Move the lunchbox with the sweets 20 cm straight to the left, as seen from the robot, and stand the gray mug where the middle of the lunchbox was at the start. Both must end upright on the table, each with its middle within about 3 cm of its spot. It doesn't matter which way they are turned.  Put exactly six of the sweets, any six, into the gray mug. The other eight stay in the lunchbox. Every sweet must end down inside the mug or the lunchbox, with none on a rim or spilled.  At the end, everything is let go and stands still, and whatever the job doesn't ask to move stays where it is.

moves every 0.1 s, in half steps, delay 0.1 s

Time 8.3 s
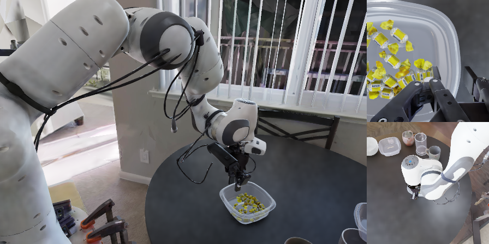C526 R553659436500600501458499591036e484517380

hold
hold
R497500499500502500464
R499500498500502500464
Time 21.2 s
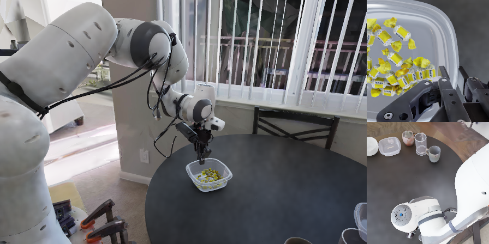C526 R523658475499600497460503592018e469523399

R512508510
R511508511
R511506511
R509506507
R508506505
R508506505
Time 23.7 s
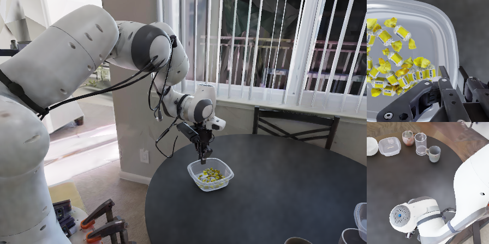C526 R524659477500600497460503591022e469524400

R497378499500500500505
R507358467
R513356433499498503500
R516396402
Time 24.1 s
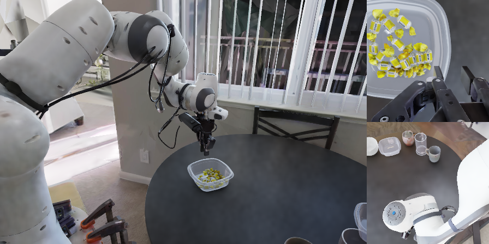C526 R527646478502600498460503592031e468518397

R517436382500494504500
R515466377500494504500
R501482406501494504500
R502484416503494503500
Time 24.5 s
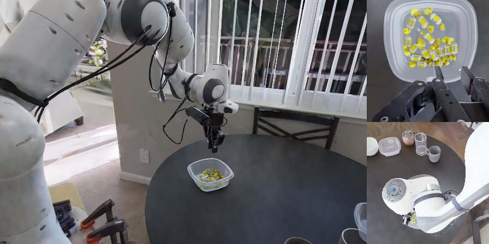C526 R534637465501600496460504592031e469508390

R503484418503492501500
R511482410504492500500
R506480425504494500500
R509478422504494500500
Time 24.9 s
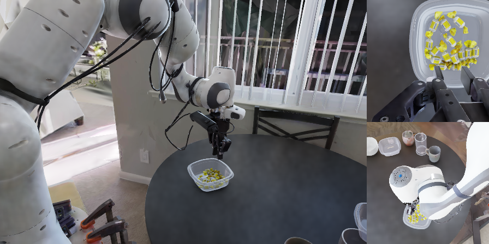C526 R538638454500600496459504591031e471505386

R511478417504494500500
R515478409504494500500
R508480424506494500500
R510480424506494500500
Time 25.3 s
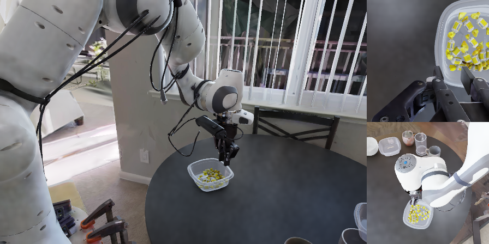C526 R543637443500600496458504590031e473502381

R509480422506494500500
R512480412506494500500
R505480430504494500500
R508480426505494502500
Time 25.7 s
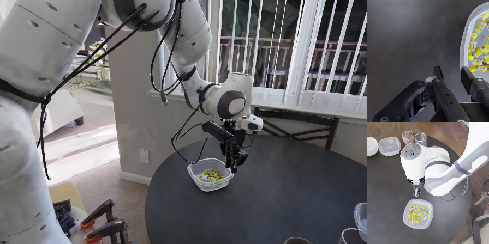C526 R548637432500600496456504590031e475500376

R510480424506494500500
R515480415506494500500
R506480431506496500500
R507480429506496500500
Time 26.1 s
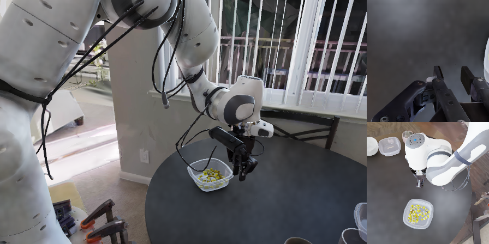C526 R553637420500600496455504589031e476499371

R509480428506496500500
R514480418507496502500
R507480435507496502500
R509480433509496501500
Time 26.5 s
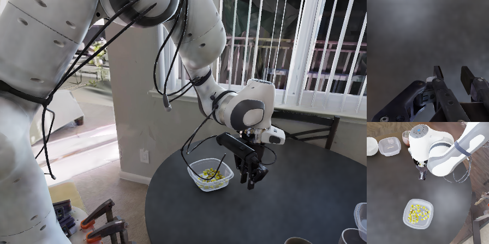C526 R557637409500600496454503589031e478498367

R510482430508496499500
R513482422508496499500
R506482438506496500500
R507482435506496500500
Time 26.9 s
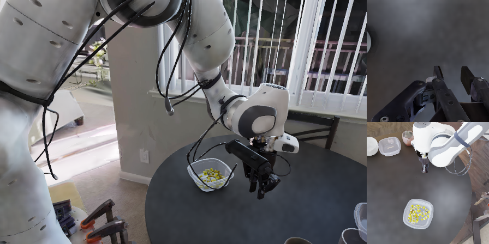C526 R562637398499600496453503588031e480498362

R510480432506496500500
R514480424508496499500
R509480439508496499500
R512482436508496499500
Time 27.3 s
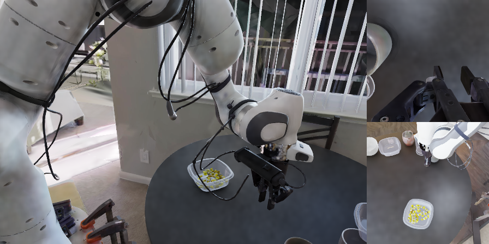C526 R566637387499600497452502588031e482498358

R516482434506498500500
R519482433506498500500
R515482445506498500500
R516482451506498500500
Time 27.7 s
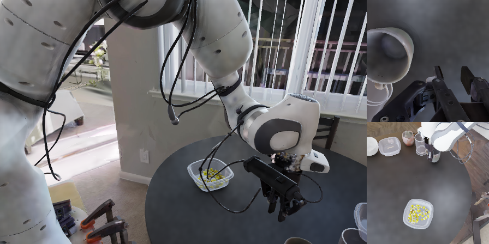C526 R570637376499600497451502587031e483498353

R513484461506498500500
R511486468506498500500
R509488473506498500500
R509490477506498500500
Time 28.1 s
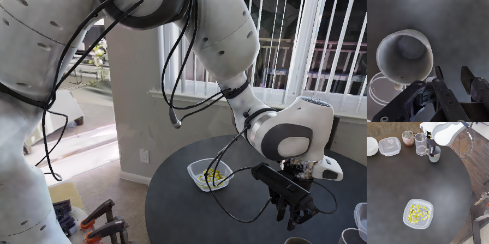C526 R573636369500600497451502587031e484498350

R506490481505498502500
R505492485
R504492488
R504494488505498502500
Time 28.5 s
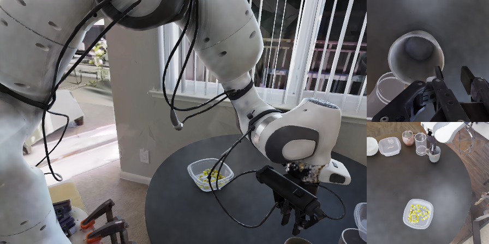C526 R575636365500600497451502587031e484498349

R504494488507498502500
R503494490507498502500
R500494496
R499494503
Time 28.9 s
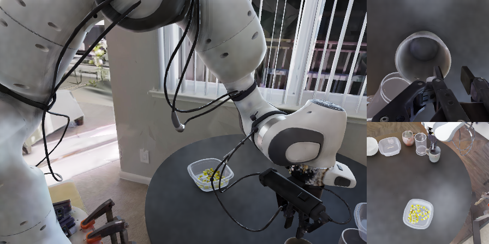C526 R576636362500600498451502587031e484498348

R496494506
R497494508
R495494508
R497492508
R495492508
R495492508
R495492508
R495492508
R495492508
R496492506
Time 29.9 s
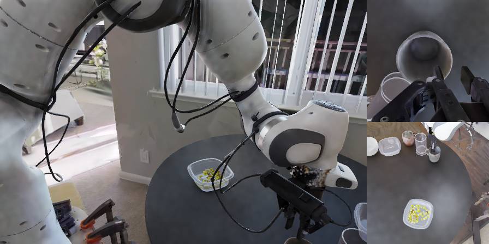C526 R576636362500600499451501587031e485498348

R495494504
R496494501
R496494501
R496494501
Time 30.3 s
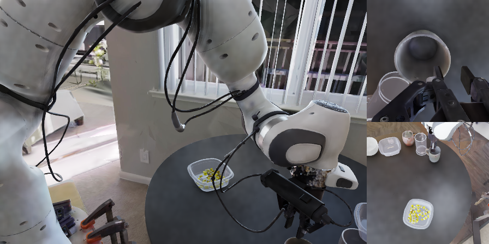C526 R576635363499600500450500587031e485498348

R496494501
R496494501
R496494500
R497494499
R497494499
R497494499
R497496499
R496520500
R493540498
R493554498
R496550500
R502550499
R506546500
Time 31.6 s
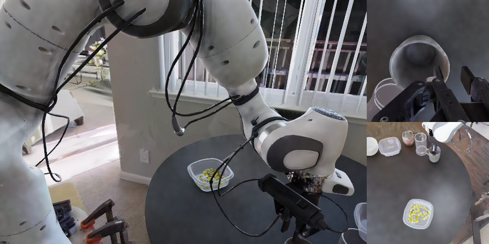C526 R574640363497600500450499587031e486500348

R508542499
R509538501
R511536500
R511534502
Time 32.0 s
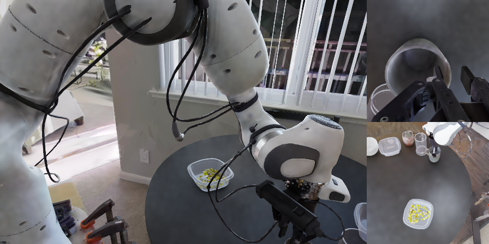C526 R573644363497600500450498587031e488502348

R513534501
R513534501
R513528501
R513522501
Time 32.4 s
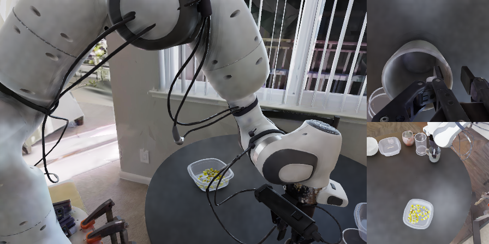C526 R573647363497600500450498587031e489504348

R513518501
R513514501
R511512500
R509510501
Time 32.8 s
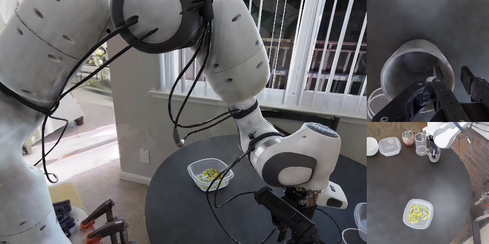C526 R573649363498600500450499587031e489505348

R508508499
R506508500
R504506499
R502504499
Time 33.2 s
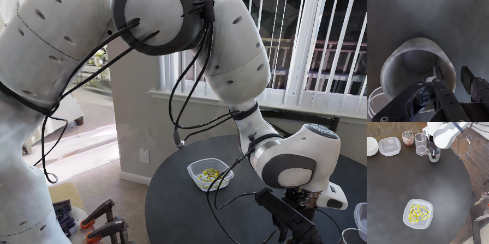C526 R574649363499600500450499587031e490505348

hold
hold
R502502499499500498470
R502502499499500498470
R500502500499500498473
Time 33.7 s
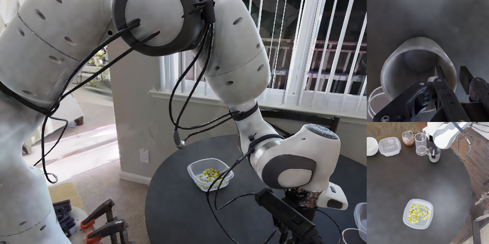C526 R575650363499600500450499587022e490506348

R500502500498500501483
R497502499498500501492
R496504500498500501493
R496504500498500501493
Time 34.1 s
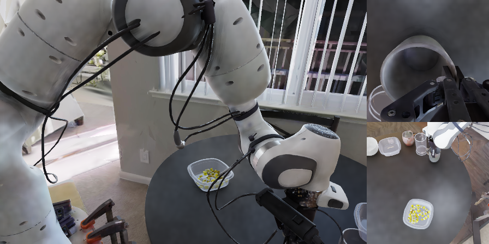C526 R575649363500600501450499587008e490506348

R496504500
R496504500
R496504500
R496504500
R496504500
R496504500
R496504500
R496504500
R492474507
R490446514
R479442540
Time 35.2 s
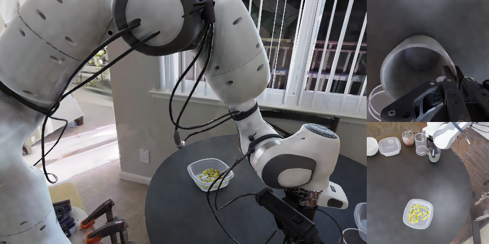C526 R575649363500600500450500587007e490506349

R468442563499498503493
R460446581500496500493
R465450560
R464454558500494500493
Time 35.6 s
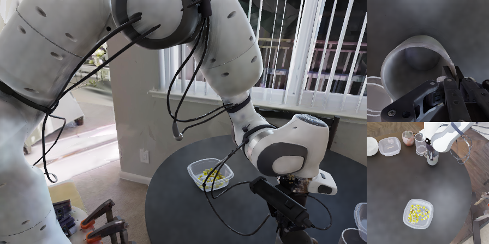C526 R572647373499600500448499585007e488504352

R466458558500490500493
R465460567499488498493
R472460549499490498493
R472460556499490498493
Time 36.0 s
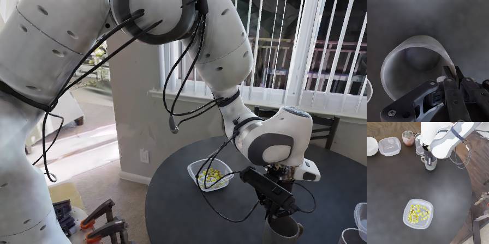C526 R567647384498600501443498582007e486503357

R471458560499488496493
R469458570499486496493
R475460552499488496493
R474460555499488496493
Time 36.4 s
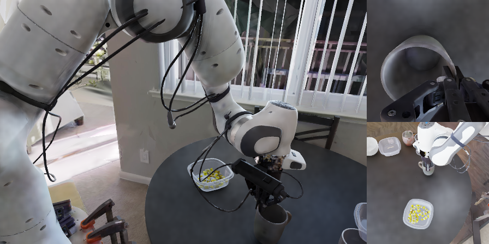C526 R563646395498600500437498578007e485503361

R473460557499488496493
R470460567499486498493
R477460552499490498493
R476462556499490498493
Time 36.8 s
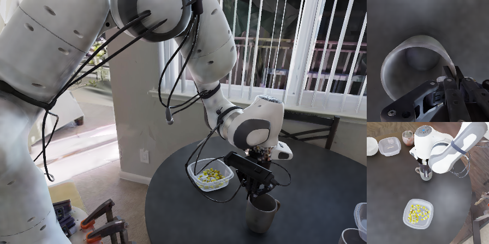C526 R559646406498600500432498573007e483503364

R480464559499490496493
R481464563499492496493
R485466557499494496493
R493478543
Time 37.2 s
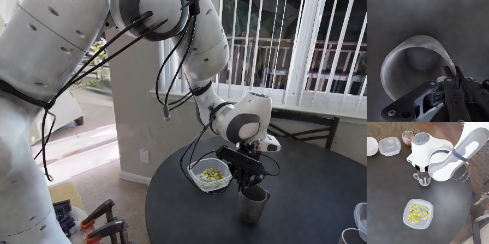C526 R553646415498600500428498569007e482503368

R502490529
R508498521
R513502517
R516502515
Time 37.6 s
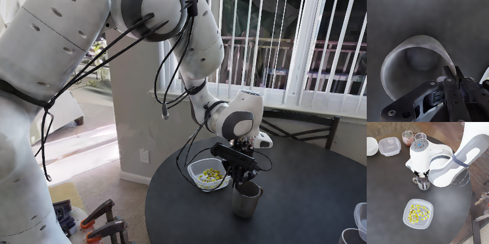C526 R550648420498600500427499568007e481503371

R519498516
R519498516
R517502517
R515508518
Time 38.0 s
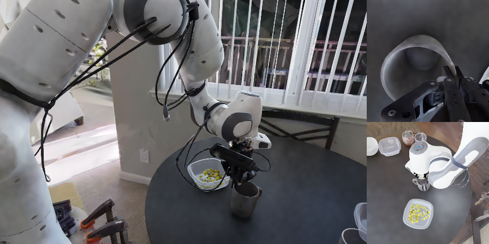C526 R550649422498600499427499568007e481505372

R515508516
R514508514
R513508512
R512508510
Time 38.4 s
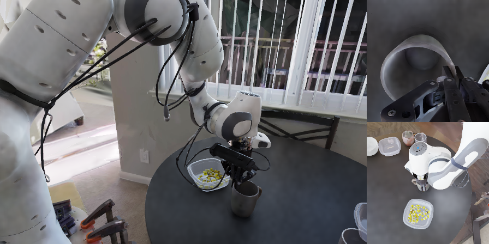C526 R550649423498600499427499568007e481505372

R512508510
R512508508
R511508507
R510508505
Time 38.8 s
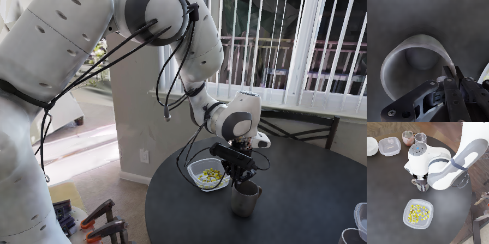C526 R550649423499600499427500568007e481505372

R510506503
R509506501
R506506500
R506506498
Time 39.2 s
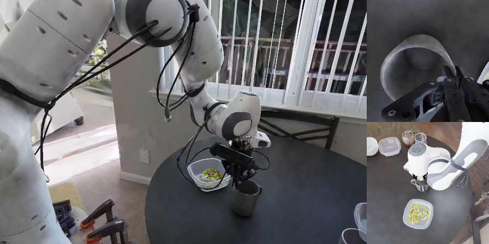C526 R551649424499600500427500568007e481506373

R506506498
R506506498
R506506498
R506506498
R506506498
R506506498
R506506498
R506506498
R505486496500500500514
R505464496500500500514
R498428507500498500514
R490390519500496500505
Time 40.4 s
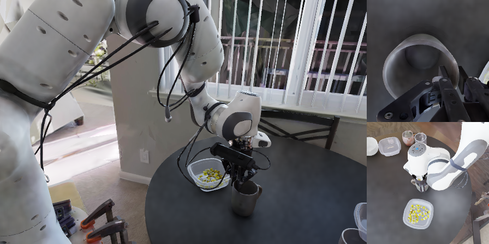C526 R552649425500600500427500568019e481505373

R470394539499492503500
R450408553497488503500
R437432565497486503500
R447454541497490503500
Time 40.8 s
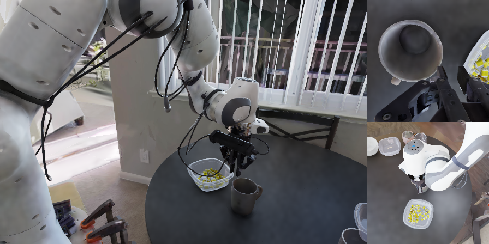C526 R550639433501600501424499565022e478502373

R448470539495492504500
R451476540494490502500
R449480551494490502500
R460480541496492501500
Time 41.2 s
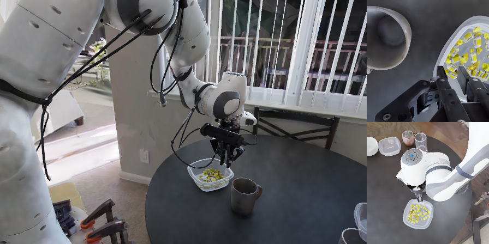C526 R542638442500600501420499560022e475501377

R460482547496492501500
R460486552496490501500
R459488556496490501500
R466486545495492504500
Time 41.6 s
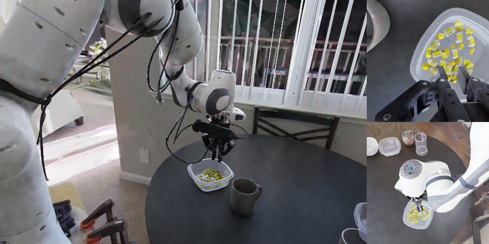C526 R535639452501600502417500556022e473502380

R470486539495494504500
R476484533
R481482529
R481482524
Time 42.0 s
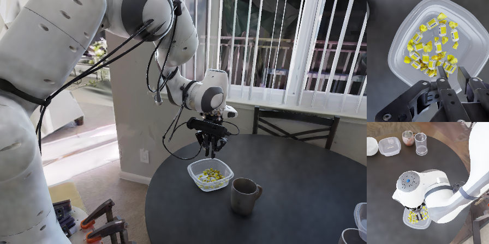C526 R530640460500600502415499553022e472504384

R484480519
R488480513
R488480509
R490480508
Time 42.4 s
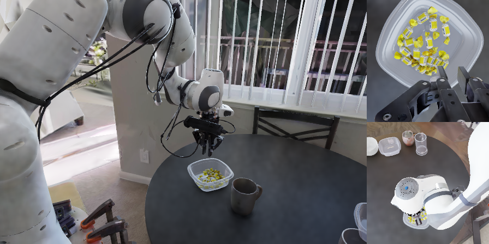C526 R528641464500600502415499552022e471506386

R489480506
R490478508
R493478503
R495476498
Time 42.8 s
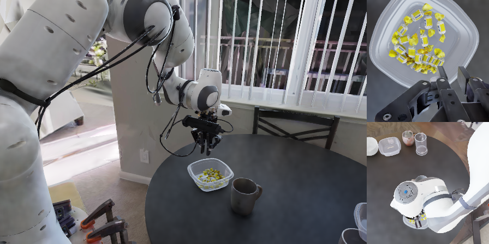C526 R526641467500600502415499552022e471507387

R498476494
R499476492
R498476490
R498476490
R498476490
R498476490
R498476490
R498476490
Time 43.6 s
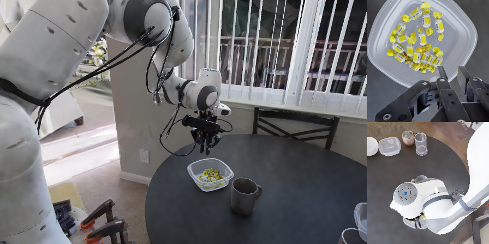C526 R526641467500600501415499552022e471507388

R499476492
R497480493
R497484493
R497488493
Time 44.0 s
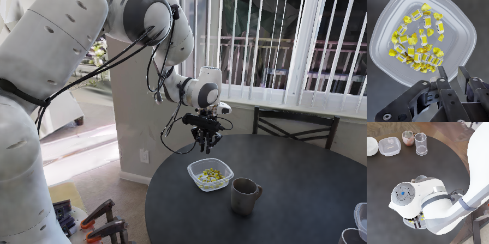C526 R526639467499600500415499553022e471507388

R497490493
R497490493
R497490493
R497490493
R497490493
R497492493
R495496493
